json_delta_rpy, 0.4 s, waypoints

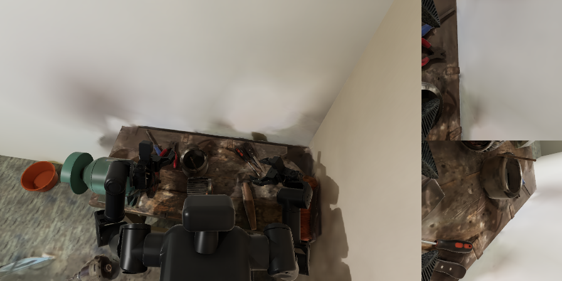R 455 -209 115, 50 68 -53, 82 -57 3, 95. L 484 227 267, 86 -17 -48, -19 -98 0, 95. Camera -141 -29 1297, 54 3 -84, 3 -100 -1

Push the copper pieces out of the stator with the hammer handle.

{"right": {"position": {"x": 2.8, "y": 27.4, "z": -29.5}, "rotation": {"roll": -6.5, "pitch": 3.6, "yaw": 26.0}}}
